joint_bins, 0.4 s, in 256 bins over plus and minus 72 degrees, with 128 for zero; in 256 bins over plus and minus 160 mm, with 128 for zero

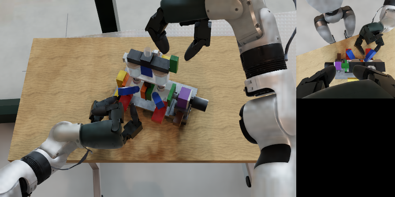R joints -94 -26 33 63 -4 -34 63, 345 -28 320, -44 16 -88, 34 94 0, 30, tips -27 58 124, -24 95 121, -53 37 50. L joints -41 52 -74 17 108 40 59, 327 79 150, 93 -32 -19, -35 -93 -14, 35, tips 19 59 120, 22 101 117, 49 35 47. Camera 1 3 803, 46 3 -89, 1 -100 -3

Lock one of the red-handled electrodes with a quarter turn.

128 128 128 128 128 128 128 94 128 128 128 128 128 128 128 128 128 128 128 128 127 128 128 127 116 128 127 128 128 128 128 128 128 128
